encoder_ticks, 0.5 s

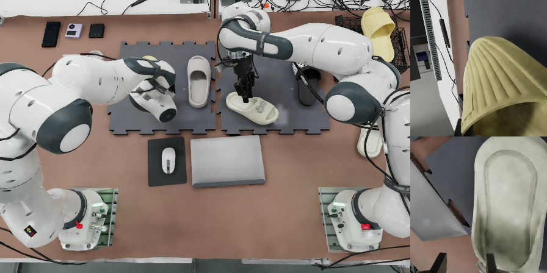R joints 28 56 17 -60 0 75 -21, 432 -134 127, -63 -22 -74, 72 -52 -46, 41. L joints -46 31 11 -125 102 125 -53, 598 326 106, 82 43 -37, -43 4 -90, 3. Camera -44 24 1036, 32 2 -95, 0 -100 -2
2369,2685,2236,1370,2047,2902,1809,41,1530,2397,2169,626,3206,3469,1442,3

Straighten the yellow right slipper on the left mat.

2361,2721,2249,1407,2051,2891,1779,42,1532,2396,2167,627,3206,3470,1444,0
